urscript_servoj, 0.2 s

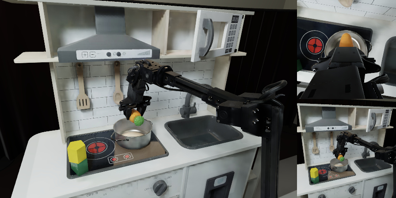R joints 17 13 -17 -3 77 11, 382 108 99, 31 4 -95, 12 -99 -1, 34. Camera -104 287 356, 84 -39 -37, -41 -91 3
servoj([0.3006, 0.2234, -0.3045, -0.0565, 1.3400, 0.1899])
rq_move(99)

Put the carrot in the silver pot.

servoj([0.3041, 0.2185, -0.2013, -0.0595, 1.2526, 0.1978])
rq_move(255)
